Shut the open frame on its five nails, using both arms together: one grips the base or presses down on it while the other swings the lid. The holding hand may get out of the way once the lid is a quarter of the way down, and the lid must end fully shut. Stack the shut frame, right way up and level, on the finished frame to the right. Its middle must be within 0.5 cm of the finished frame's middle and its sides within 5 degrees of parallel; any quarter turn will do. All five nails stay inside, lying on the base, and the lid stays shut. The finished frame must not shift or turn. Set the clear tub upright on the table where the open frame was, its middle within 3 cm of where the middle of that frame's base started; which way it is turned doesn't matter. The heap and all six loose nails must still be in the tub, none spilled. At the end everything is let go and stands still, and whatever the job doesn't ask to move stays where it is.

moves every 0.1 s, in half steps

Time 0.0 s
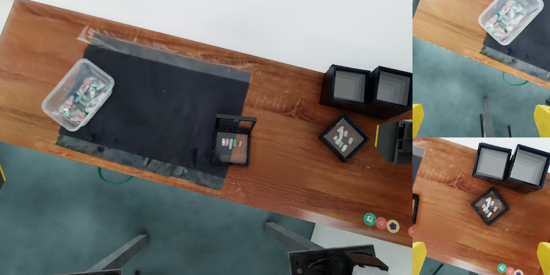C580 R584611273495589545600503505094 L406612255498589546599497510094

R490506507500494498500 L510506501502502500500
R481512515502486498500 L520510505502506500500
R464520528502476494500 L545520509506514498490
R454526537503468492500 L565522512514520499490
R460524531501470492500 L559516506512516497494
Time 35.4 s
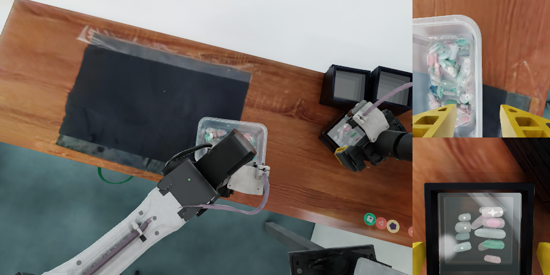C580 R591672281474592530575500566094 L513663262536592514486520403036

R500442498520500493500 L508388497511498487500
R500440498521500491500 L504408500511498489500
R498438496521500491500 L502428506509498491500
R498438494521500491500 L503438508509498491500
R500448496520500493500 L502464506508498495500
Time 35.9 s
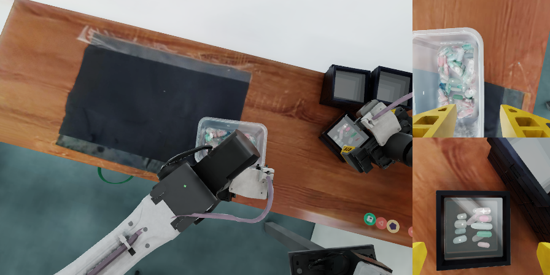C580 R591661281478588543575487565094 L513657260538592514486521403036

R498460496514500495500 L498484504504498498500
R498472496510500495500 L496498504502498500500
R500476496508500495500 L496508502500498502500
R500478496508500495500 L494514502500498504500
R500476496510500495500 L494512502
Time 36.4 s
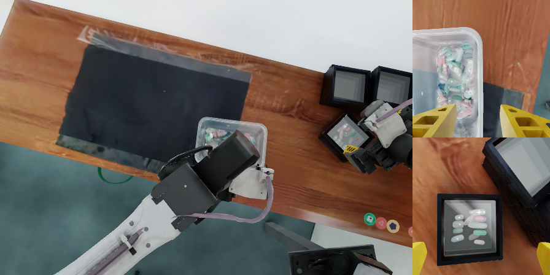C580 R591657280480586547574482565094 L513658260537592514486520403036

R500474496510500495500 L494508502
R500474496508500495500 L496504502
R500480498508500497500 L496502504
R500484498 L496502504
R500492498502500498500 L496500504
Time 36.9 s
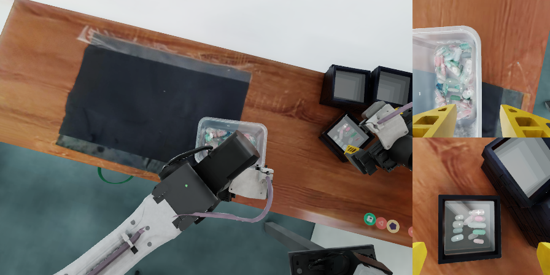C580 R591656280480585549574480564094 L513659260537592514486520403036

R500498498500500500500 L496502504
R500504498498500500500 L496502504
R500510498496500500500 L496502504
R500510498 L496500504
R500506498 L496502502
L496500502
L496500504
L496500504
L496500504
L496500504
L496500504
L496500504
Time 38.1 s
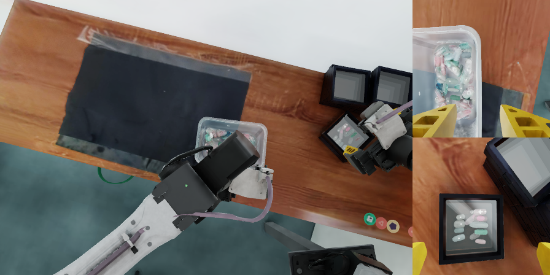C580 R591657280480586547574482565094 L513659260537592514486520403036

L496500502
hold
hold
hold
hold
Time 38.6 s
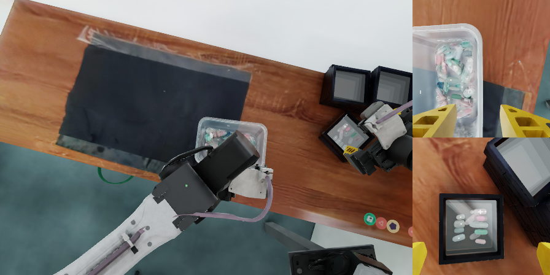C580 R591657280480586547574482565094 L513659260536592515487521403036

hold
hold
hold
hold
hold
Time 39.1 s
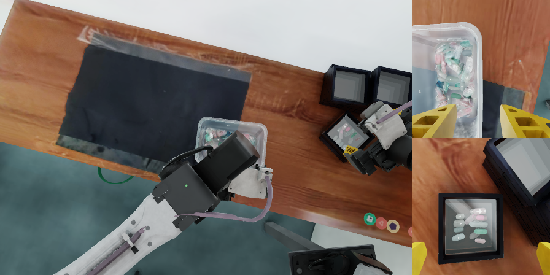C580 R591657280480586547574482564094 L512659260536592515487521403036

hold
hold
hold
hold
hold
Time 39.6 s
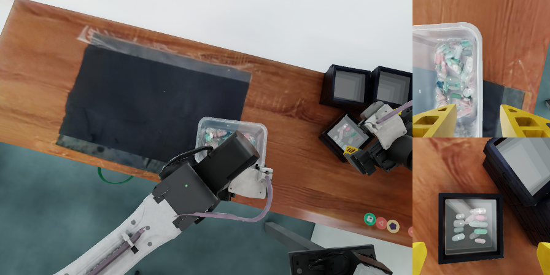C580 R591657280480586547574482564094 L512659260536592515487521403036

done
